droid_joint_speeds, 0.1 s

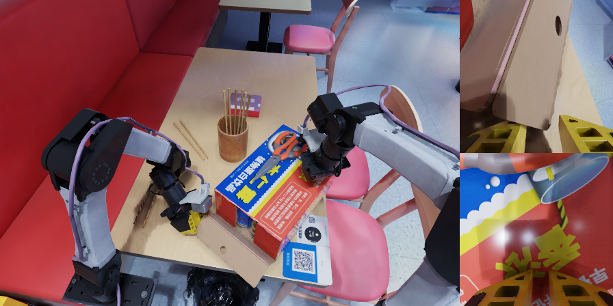R joints 26 98 83 -62 0 -1, 321 -150 151, 19 10 -98, 45 -89 0, 12. L joints -15 110 54 -57 43 91, 182 144 31, -46 -58 -68, -89 26 38, 25. Camera -122 -4 725, 64 11 -76, 16 -99 0

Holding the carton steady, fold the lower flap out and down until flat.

[0.00, 0.00, 0.00, 0.00, 0.00, 0.00, 0.88, 0.00, 0.00, 0.00, 0.01, 0.01, 0.00, 0.80]
